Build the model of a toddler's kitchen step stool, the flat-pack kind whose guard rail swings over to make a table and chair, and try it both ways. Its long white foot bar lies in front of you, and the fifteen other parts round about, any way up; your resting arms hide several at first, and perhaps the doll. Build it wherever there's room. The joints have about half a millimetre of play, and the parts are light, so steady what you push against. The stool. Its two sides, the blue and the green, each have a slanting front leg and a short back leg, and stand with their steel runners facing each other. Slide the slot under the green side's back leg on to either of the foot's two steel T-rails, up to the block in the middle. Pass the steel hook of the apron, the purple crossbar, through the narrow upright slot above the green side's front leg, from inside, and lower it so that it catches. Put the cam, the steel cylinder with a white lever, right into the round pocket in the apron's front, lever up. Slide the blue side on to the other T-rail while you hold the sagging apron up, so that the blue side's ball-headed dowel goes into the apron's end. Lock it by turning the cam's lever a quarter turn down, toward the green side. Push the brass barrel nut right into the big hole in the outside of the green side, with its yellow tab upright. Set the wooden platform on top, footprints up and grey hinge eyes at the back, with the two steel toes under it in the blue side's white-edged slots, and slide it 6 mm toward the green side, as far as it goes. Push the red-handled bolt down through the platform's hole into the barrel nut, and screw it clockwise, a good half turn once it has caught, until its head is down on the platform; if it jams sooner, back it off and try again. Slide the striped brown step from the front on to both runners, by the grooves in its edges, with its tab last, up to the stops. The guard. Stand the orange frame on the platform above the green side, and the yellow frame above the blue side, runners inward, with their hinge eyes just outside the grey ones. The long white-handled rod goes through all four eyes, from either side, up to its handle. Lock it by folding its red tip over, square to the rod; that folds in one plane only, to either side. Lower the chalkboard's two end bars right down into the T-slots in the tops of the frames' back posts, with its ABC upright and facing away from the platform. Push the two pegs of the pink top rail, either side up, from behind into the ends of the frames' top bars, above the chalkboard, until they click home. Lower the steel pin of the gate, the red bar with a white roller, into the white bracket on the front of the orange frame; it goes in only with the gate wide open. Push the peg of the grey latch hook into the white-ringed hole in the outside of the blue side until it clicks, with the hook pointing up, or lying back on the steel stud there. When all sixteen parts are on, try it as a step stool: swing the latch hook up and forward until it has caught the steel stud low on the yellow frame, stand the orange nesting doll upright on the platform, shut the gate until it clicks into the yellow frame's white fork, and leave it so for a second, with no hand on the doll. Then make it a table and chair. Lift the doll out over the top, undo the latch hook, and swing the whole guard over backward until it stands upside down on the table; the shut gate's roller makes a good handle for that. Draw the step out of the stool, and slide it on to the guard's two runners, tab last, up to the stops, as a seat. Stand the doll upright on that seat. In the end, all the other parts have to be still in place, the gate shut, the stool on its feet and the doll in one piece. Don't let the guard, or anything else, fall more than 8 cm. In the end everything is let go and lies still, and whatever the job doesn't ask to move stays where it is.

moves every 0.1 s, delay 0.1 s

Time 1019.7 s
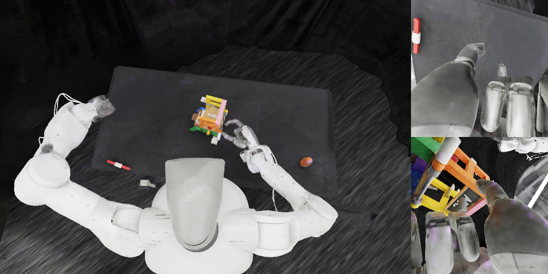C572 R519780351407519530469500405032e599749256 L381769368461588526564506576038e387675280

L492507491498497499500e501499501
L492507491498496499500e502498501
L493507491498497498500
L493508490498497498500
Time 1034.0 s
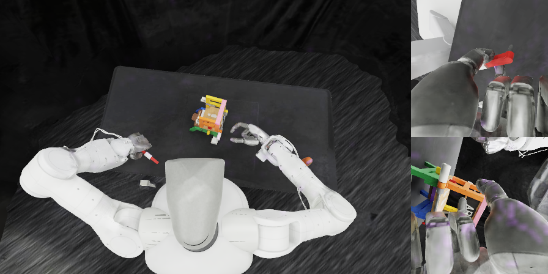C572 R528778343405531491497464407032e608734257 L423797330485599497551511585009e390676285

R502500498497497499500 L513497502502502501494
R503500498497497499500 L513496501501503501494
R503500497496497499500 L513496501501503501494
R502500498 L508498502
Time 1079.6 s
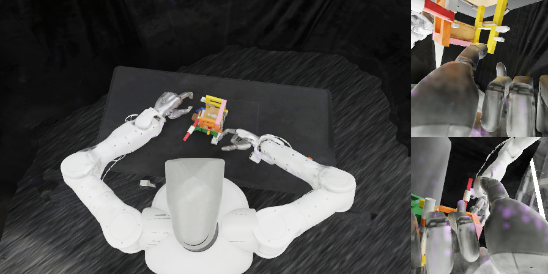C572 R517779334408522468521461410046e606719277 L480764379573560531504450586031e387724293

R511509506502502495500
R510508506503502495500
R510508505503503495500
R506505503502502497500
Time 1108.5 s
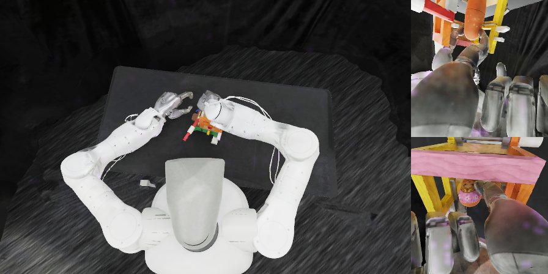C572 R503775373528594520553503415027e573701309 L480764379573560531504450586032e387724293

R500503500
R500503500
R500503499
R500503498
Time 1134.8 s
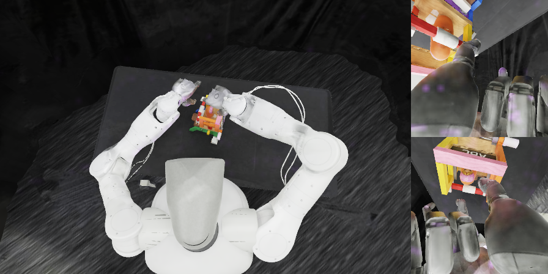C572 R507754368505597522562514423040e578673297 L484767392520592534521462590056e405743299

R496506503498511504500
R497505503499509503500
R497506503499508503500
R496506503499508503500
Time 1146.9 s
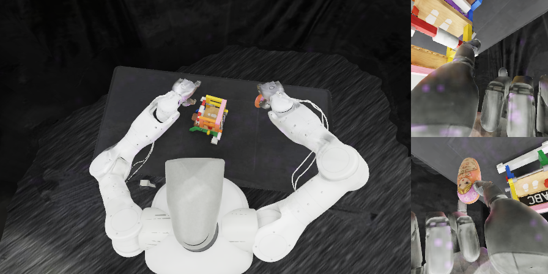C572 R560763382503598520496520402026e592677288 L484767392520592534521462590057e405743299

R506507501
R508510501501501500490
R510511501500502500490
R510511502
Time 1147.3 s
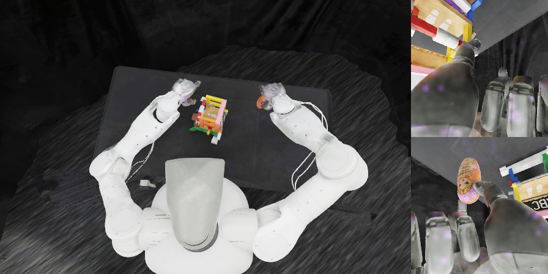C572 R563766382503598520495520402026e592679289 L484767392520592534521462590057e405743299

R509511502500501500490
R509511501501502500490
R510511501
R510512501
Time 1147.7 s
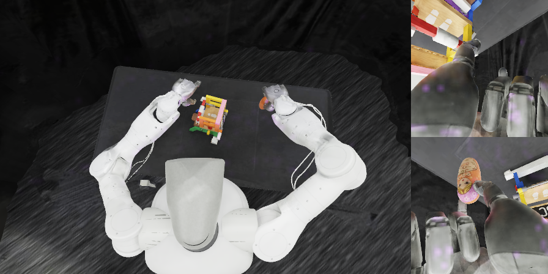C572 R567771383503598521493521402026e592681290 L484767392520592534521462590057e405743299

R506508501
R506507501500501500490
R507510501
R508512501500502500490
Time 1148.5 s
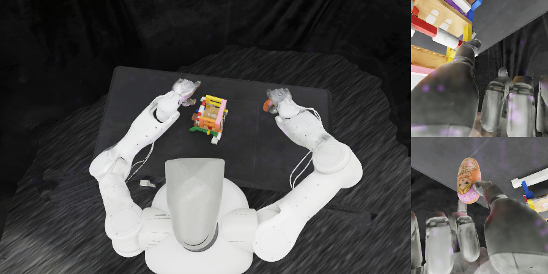C572 R573779384504598521490521403025e593686292 L484767392520592534521462590057e405743299

R508511502500501501490
R505507501
R504508500
R505511501500501500490
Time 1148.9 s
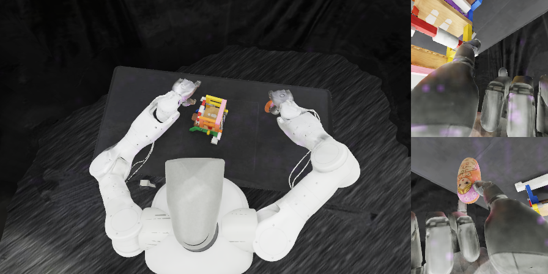C572 R576783384503598521489521403025e593689293 L484767392520592534521462590057e405743299

R506513501
R506513501
R506512500500501500490
R505511501
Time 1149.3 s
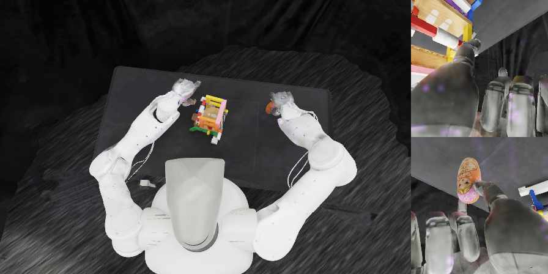C572 R579789384503598521488521403025e592692295 L484767392520592534521462590057e405743299

R505510501
R504509500
R503506500500501500490
R501506501
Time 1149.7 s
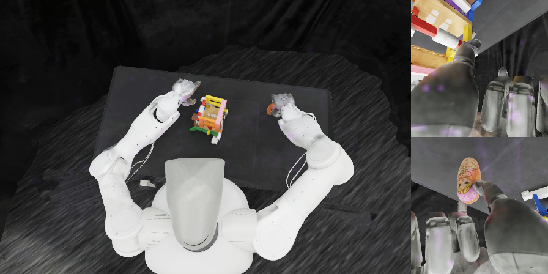C572 R581793385504598521487521403025e592695296 L484767392520592534521462590057e405743299

R501507501
R501507500
R501506500
R501505500
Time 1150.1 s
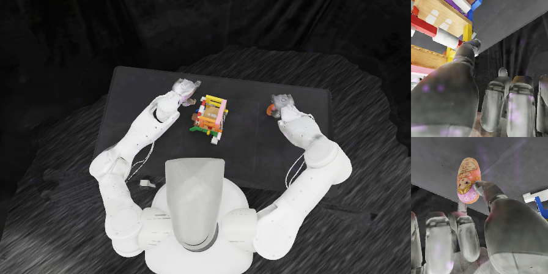C572 R581795385504598521486521403025e591697297 L484767392520592534521462590057e405743299

R501505500
R501505500
R501504500
R500503500
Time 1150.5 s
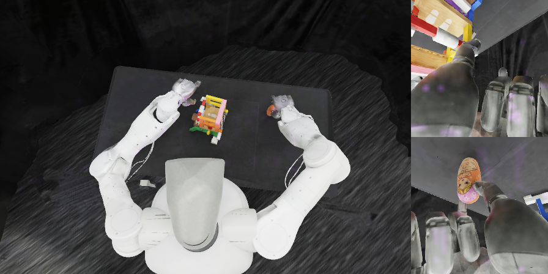C572 R582797385504598521486521403025e591699297 L484767392520592534521462590057e405743299

R500504500
R501504501
R501504500
R500503500
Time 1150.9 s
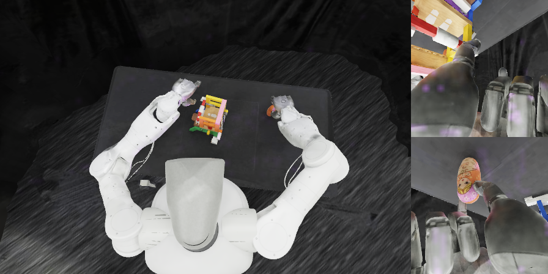C572 R582799385504598521486521403025e591700298 L484767392520592534521462590057e405743299

R500503500
R500503500
R500504500
R500504500
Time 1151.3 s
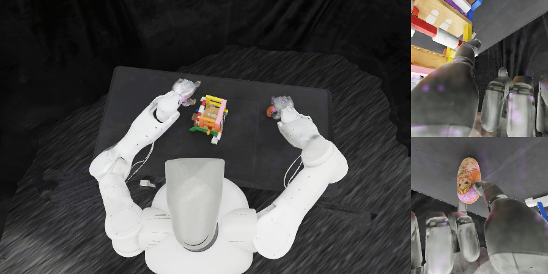C572 R582800385504598521486521403025e590701298 L484767392520592534521462590057e405743299

R500503500
hold
hold
hold
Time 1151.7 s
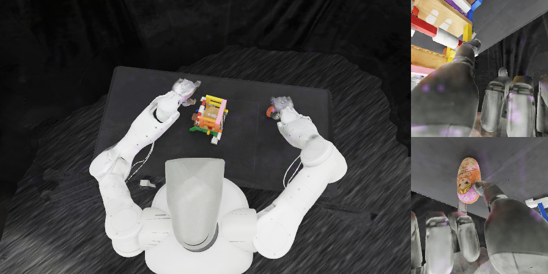C572 R582801385504598521486521403025e590701298 L484767392520592534521462590057e405743299

hold
R499502500499500501490
R499503500497500501490
R500502500
R500502500
R500504500498500501490
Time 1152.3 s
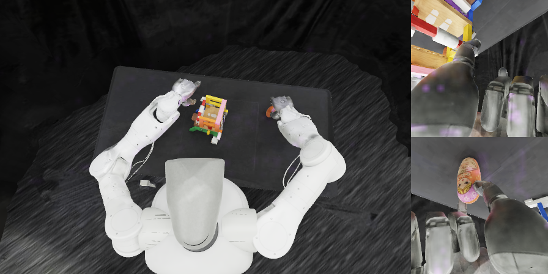C572 R582802385503598518486518403025e590702299 L484767392520592534521462590057e405743299

R500503500
hold
R500502500
hold
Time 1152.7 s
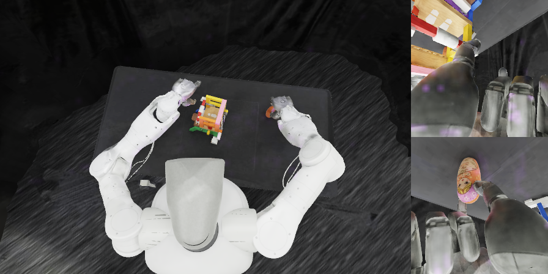C572 R582802385502599517486517403025e589703299 L484767392520592534521462590057e405743299

hold
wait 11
R500501499500500500515
R500501499500500500515
R501501499500500500514
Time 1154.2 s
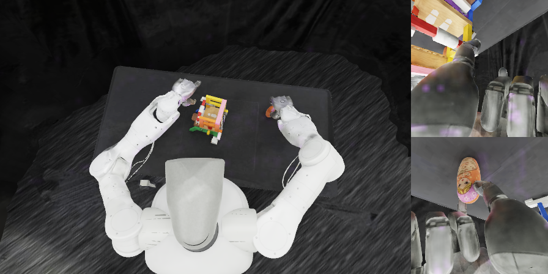C572 R582802385502598517486517403032e589703299 L484767392520592534521462590057e405743299

R501501499
hold
hold
hold
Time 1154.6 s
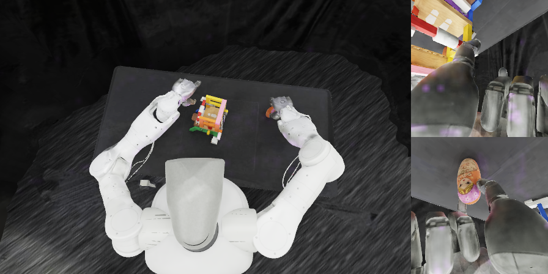C572 R582803385502599517486517402034e589703299 L484767392520592534521462590057e405743299

R501499499500500500519
R502499499500500500519
R503499499500500500510
R503499499
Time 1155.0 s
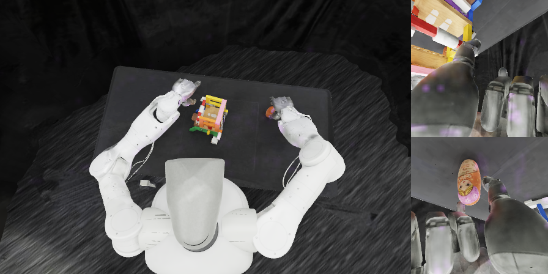C572 R582803385502599517486517402052e590703299 L484767392520592534521462590057e405743299

hold
hold
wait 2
R500497500 L499504497498500499500
R500494499 L499508494497500497500
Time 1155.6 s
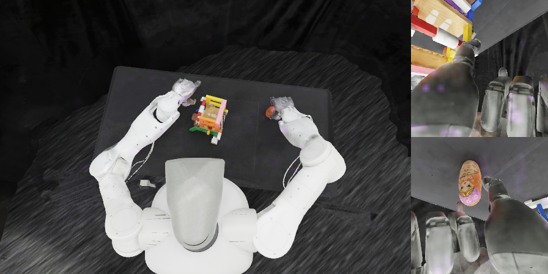C572 R583802384502599517486517402052e590702298 L484768392521592534521462590057e405743299

R500492499 L499511493495499495500
R501491499 L498512492494499494500
R501490499 L498512492493499494500
R501492499 L499510494495500495500
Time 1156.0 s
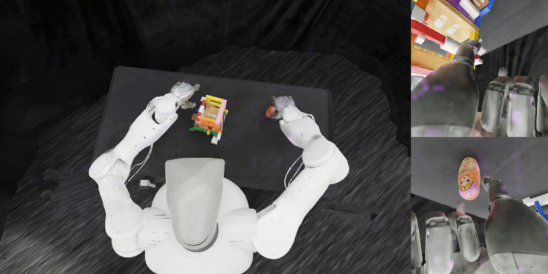C572 R583799384501599517486517402052e591700297 L484772389527593527518468593057e404745297

R500491500 L499510494494500494500
R500490499 L499512493492499493500
R501489499 L499513493492499493500
R501493500 L500508496495499495500
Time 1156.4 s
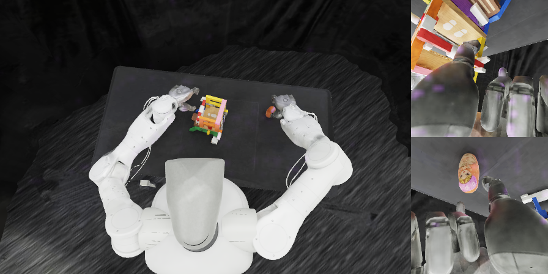C572 R583795384501599517486517402052e592697296 L483776386535592518514476596057e403747295

R500496500 L500508496494499494500
R500496499 L501511495491499492500
R501496500 L501511494492499492500
L502511495491499491500
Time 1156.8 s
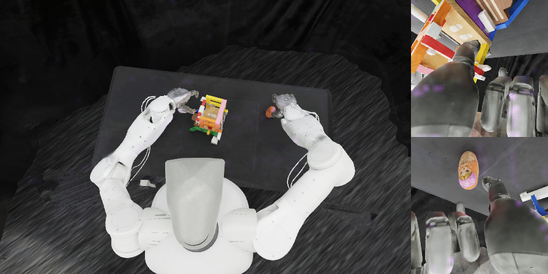C572 R583793383501599517486517402052e593695295 L483781384544590508511485598057e404750294

L502513495489499490500
L502508496493499493500
L502508497492499492500
L503510497489499489500
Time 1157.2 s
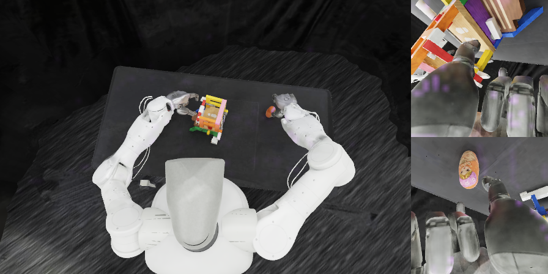C572 R583792383502599517486517402052e593695295 L483785383556583496508499600057e406752293

L505511497487498488500
L506510499487498488500
L506509500487499488500e510500506
L506507501488499488500e510499507
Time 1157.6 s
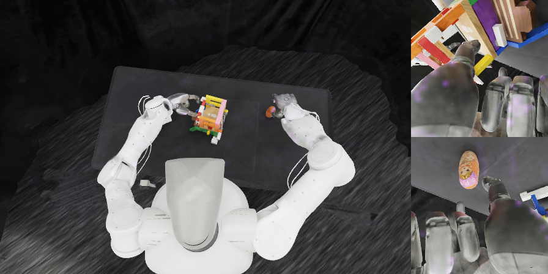C572 R583792383502599517486517402052e593695295 L485789382568572484507516599057e409754293

L504503501493499493500
L505502502493499493500
L506503503491499491500
L506502502493500493500
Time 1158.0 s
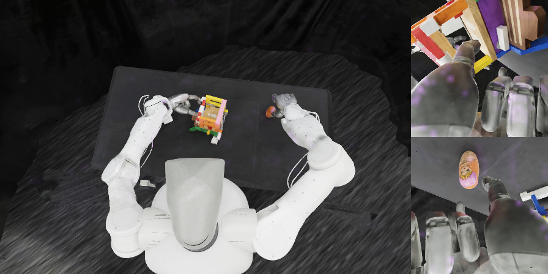C572 R583792383502599517486517402052e593695295 L487791383576560476508528596057e413754296

L505501503494499494500
L505501504494499493500
L505501503494500494500
L505499503494500495500
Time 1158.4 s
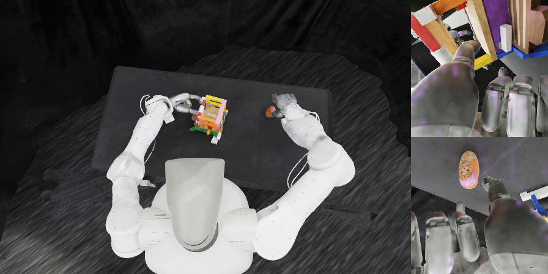C572 R583792383502599517486517402052e593695295 L488792384582550472510537593057e417754298

L504499502496499496500
L503499502498499497500
L503500502498500497500
L503498502497500497500
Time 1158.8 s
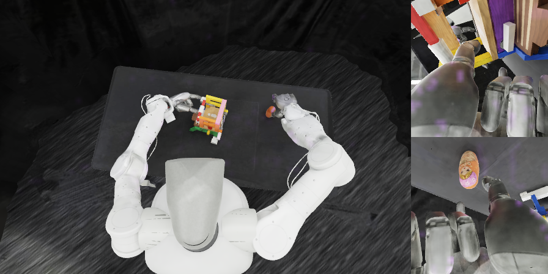C572 R583792383502599517486517402052e593695295 L490792385584544470511541590057e421753299

L503499502497500497500
L503499503497500497500
L504499503497500497500
L504499502498500498500
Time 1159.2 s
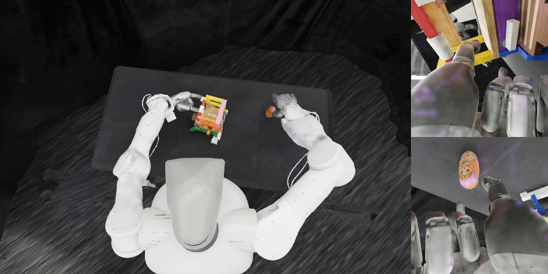C572 R583792383502599517486517402052e593695295 L491792386586539468512545588057e424752301

L503499502498500498500
L502498502498500497500
L503498502498500498500
L503498503498500498500
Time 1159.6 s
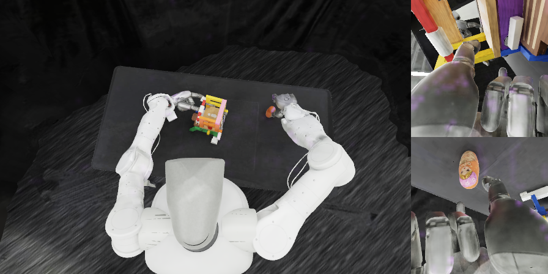C572 R583792383502599517486517402052e593695295 L492792387587536467514547587057e426750303

L503498503498500498500
L502499501
hold
hold
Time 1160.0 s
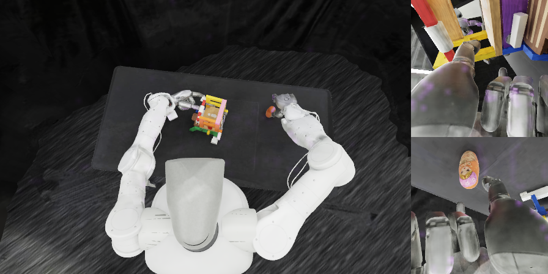C572 R583792383502599517486517402052e593695295 L492791388588533466514549586057e429749304

hold
L503503497
L506505494
L504504496
L503504497
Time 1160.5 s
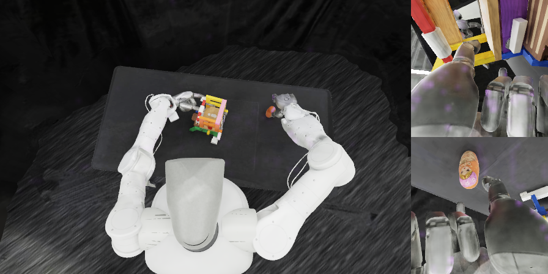C572 R583792383502599517486517402052e593695295 L494792386588533466515549586057e428750303

L504505496
L505506495
L505505496
L503503497
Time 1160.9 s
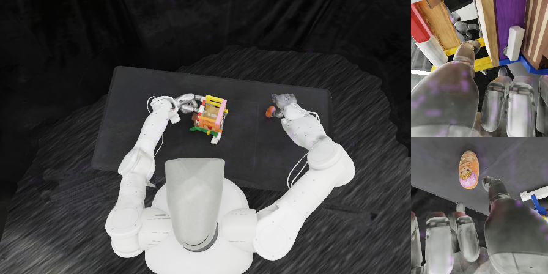C572 R583792383502599517486517402052e593695295 L496794384588533466515549586057e428752302

L503501497
L503501497
L504501497
L503501498
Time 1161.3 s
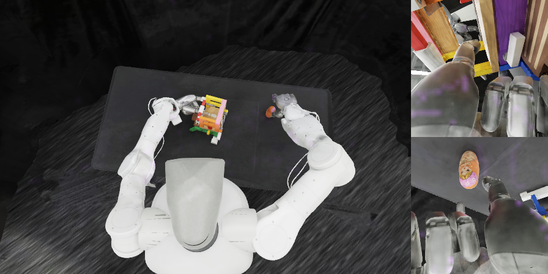C572 R583792383502599517486517402052e593695295 L498795383588533466515549586057e427754301

L503497499
L504494499
L505493498
L505494498
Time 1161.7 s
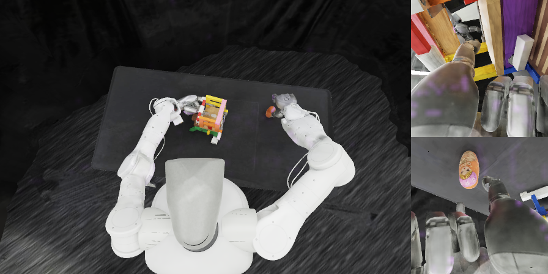C572 R583792383502599517486517402052e593695295 L499793382588533466515549586057e427755300

L504496499
L503498499
L502499500
hold
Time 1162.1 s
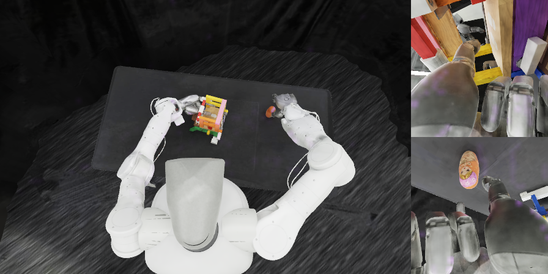C572 R583792383502599517486517402052e593695295 L501791381588533466515549586057e426755299

hold
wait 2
R497495499500498499500 L498500501
R494490499500497499500 L497500502
R493490499 L497500502
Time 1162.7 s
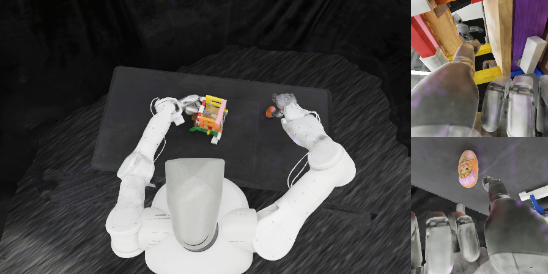C572 R582791383502599517488517402052e593694294 L501791382588533466514549586057e426755299

R493490499500497499500 L496501503
R492489499501496499500 L495501503
R491489499501496500500 L495501503
R491489499500496500500 L495502502
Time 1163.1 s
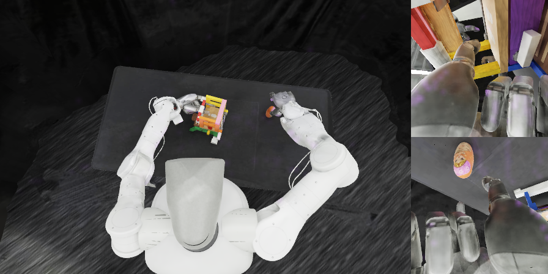C572 R579786383502598518492518402052e593691293 L499792383588533467514549586057e427754300

R491489499500496499500 L496501502
R491489499501496499500 L496501503
R491489499500496499500 L495501503
R495494499 L497501501
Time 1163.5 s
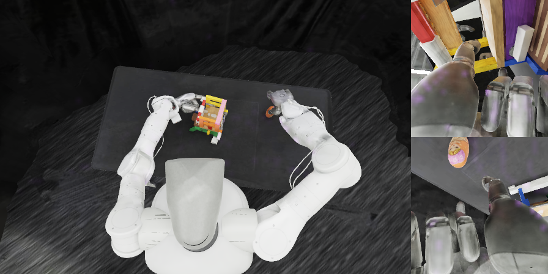C572 R575782383502598518498518402052e593688292 L497792385588533467514549586057e427753301

R494494499500497500500 L496501499
R491492498501496499500 L493501498
R489491498501495499500 L490502497
R489491499500495499500 L490502497
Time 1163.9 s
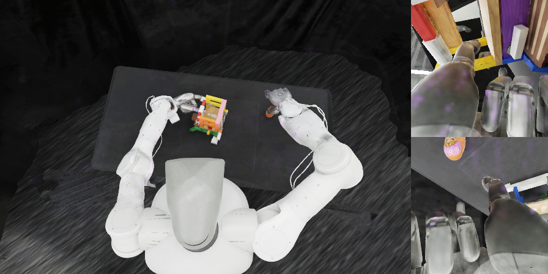C572 R572778382502598519503519402052e593686292 L494792384588533466514549586057e426753301

R489490499500495499500 L491502497500499499500
R489490498501496499500 L491501497
R490491498501496499500 L490502498
R491491499500496499500 L491501498
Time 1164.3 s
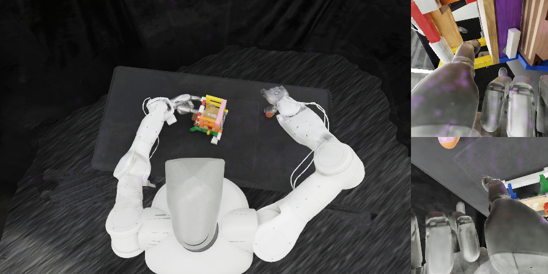C572 R568774382502598520509520402052e592683291 L491793384589533467514549586057e423754299

R489492498500495499500 L492501495
R488492498501495499500 L491501492
R488492499501495500500 L489501490
R488491499500495500500 L489501490e482502491
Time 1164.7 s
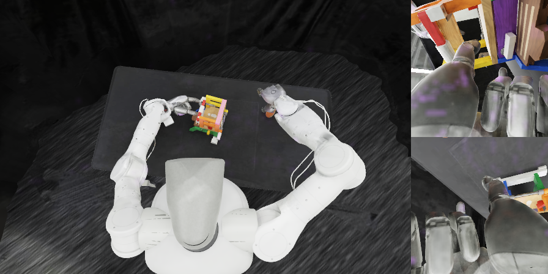C572 R563771382502598521515520403052e592681290 L487793381589532467514549586057e419755297

R488491498500494499500 L489501490e483500492
R488492498501494499500 L489501491
R488492498501495499500 L489501491
R490493499500496499500 L491501493
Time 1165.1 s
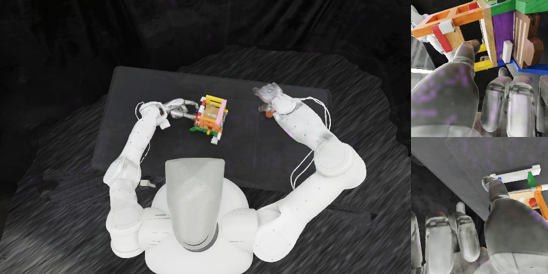C572 R559767381502598522523521405052e591679290 L483793377589532467514549586057e413756293

R490494499500496499495 L494501495
R489493499501495499495 L496500496
R487493498501494499500 L496500496
R487493498500494499500 L496501495
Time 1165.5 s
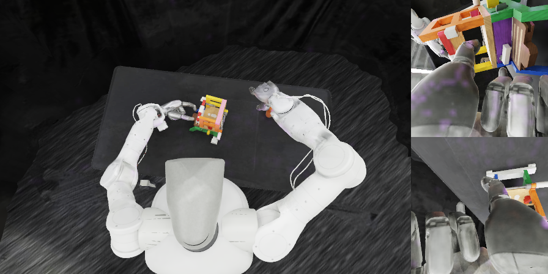C572 R554764381502597522529521407050e590677290 L480793375589532467514549586057e410757291

R487493498500494499500 L496501495
R487493498501495499500 L496500496
R487493498501495499500 L496500496500501501500
R487494499501494499500 L498501498
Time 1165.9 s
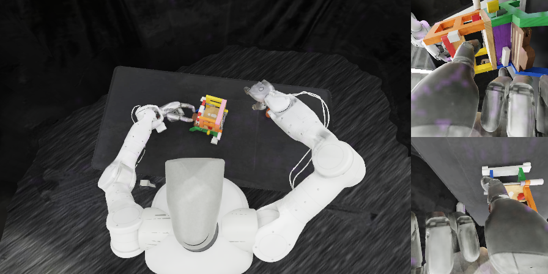C572 R549761380501597523537521409050e588675290 L479793374589533467514549586057e408757289

R486495498501494499500 L499501499
R486494498501494499500
R486494498500494499500
R486495498500494499500
